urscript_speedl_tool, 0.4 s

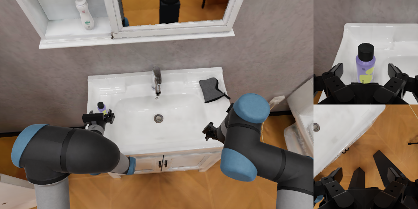R 222 714 215, -1 100 -2, 79 -1 -61, 85. L -290 961 471, -7 50 86, 100 0 9, 85. Camera 1005, 0 88 47, 100 0 0

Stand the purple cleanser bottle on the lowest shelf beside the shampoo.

speedl(in_tool([0.000, 0.000, 0.000, 0.00, 0.00, 0.00]), a=5) # right
rq_move(0) # right
speedl(in_tool([-0.021, 0.001, 0.065, -0.01, 0.00, 0.00]), a=5) # left
rq_move(120) # left
